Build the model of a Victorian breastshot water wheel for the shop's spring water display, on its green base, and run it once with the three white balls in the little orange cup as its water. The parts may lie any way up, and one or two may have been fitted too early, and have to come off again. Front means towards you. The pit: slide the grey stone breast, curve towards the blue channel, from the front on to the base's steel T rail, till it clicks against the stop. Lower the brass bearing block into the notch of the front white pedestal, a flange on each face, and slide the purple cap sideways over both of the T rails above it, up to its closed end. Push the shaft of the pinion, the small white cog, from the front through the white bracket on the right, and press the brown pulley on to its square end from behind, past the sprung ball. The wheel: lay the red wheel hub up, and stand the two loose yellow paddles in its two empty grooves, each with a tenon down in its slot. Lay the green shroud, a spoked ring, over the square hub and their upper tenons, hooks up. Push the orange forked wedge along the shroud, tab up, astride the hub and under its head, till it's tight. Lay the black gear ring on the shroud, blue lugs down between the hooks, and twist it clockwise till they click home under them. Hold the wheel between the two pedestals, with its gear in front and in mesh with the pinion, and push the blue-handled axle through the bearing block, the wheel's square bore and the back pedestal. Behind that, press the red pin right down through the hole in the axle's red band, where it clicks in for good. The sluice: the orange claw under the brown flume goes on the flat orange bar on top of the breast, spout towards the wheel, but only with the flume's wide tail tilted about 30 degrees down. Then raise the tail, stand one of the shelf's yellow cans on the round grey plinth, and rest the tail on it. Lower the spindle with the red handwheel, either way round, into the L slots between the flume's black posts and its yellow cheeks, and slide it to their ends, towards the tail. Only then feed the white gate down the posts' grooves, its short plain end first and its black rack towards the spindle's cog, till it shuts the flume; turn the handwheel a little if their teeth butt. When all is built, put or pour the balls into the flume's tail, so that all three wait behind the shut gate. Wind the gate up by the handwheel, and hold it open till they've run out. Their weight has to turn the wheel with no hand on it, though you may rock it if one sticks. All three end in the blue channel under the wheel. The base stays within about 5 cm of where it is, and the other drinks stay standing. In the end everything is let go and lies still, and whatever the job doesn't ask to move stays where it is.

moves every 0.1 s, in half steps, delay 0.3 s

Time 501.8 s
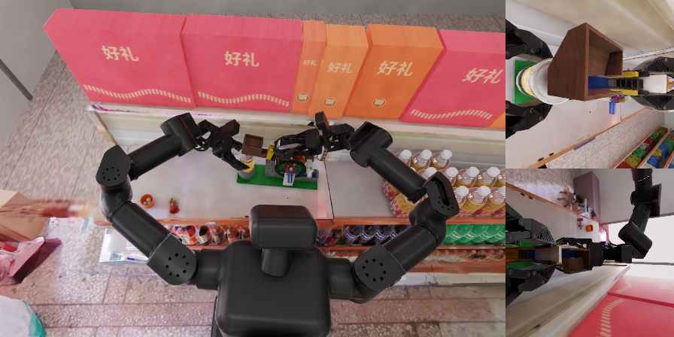C559 R523724407409540508508499600034e630696332 L499752410569572494491501400060e405688346

R491498501500500486490
R493498500499498487490
R493498500499498487490
R491500501499500487490
R491500501499500487490
